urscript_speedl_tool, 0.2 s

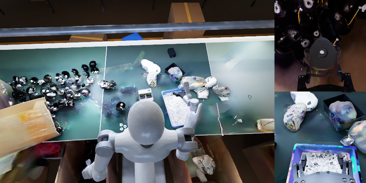R 357 1105 582, -22 59 78, 96 -1 28, 71. L -409 1581 -111, 1 98 -20, 80 11 59, 59. Camera 1288, -1 89 47, 100 1 0

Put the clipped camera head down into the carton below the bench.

speedl(in_tool([0.000, 0.000, 0.000, 0.00, 0.00, 0.00]), a=5) # right
rq_move(0) # right
speedl(in_tool([-0.006, -0.001, 0.017, 0.03, -0.02, -0.01]), a=5) # left
rq_move(189) # left
